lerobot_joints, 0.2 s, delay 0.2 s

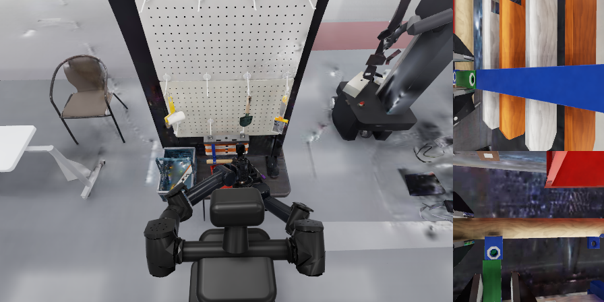R joints -31 -16 66 -53 39 18 -33, 602 -85 127, 95 30 -1, 1 0 100, 24. L joints -45 6 -65 -73 76 21 64, 579 -42 189, 77 3 -64, 3 -100 -1, 30. Camera -156 18 1342, 57 1 -82, 0 -100 -1
{"right_j1.pos": -31.3, "right_j2.pos": -15.9, "right_j3.pos": 65.5, "right_j4.pos": -52.6, "right_j5.pos": 39.1, "right_j6.pos": 17.5, "right_j7.pos": -33.3, "right_grip.pos": 22, "left_j1.pos": -45.2, "left_j2.pos": 6.2, "left_j3.pos": -64.6, "left_j4.pos": -73.3, "left_j5.pos": 75.8, "left_j6.pos": 21.2, "left_j7.pos": 63.6, "left_grip.pos": 28}

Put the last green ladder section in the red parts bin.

{"right_j1.pos": -31.3, "right_j2.pos": -15.9, "right_j3.pos": 65.5, "right_j4.pos": -52.6, "right_j5.pos": 39.1, "right_j6.pos": 17.5, "right_j7.pos": -33.3, "right_grip.pos": 0, "left_j1.pos": -47.1, "left_j2.pos": 5.6, "left_j3.pos": -66.2, "left_j4.pos": -71.0, "left_j5.pos": 77.8, "left_j6.pos": 19.8, "left_j7.pos": 62.5, "left_grip.pos": 0}
